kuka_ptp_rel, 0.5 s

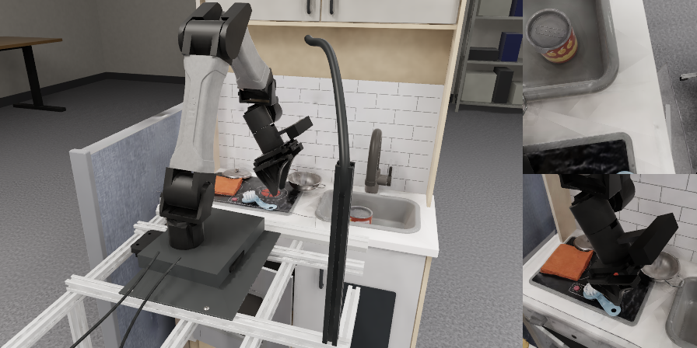R joints -3 112 70 -50 31 95, 330 -70 121, -7 -52 -85, -99 13 1, 42. Camera -578 -332 554, 87 29 -39, 32 -95 0

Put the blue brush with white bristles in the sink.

PTP_REL {A1 1.02, A2 -0.38, A3 -0.36, A4 -0.24, A5 -1.83, A6 1.49}
GRIP(41.8)
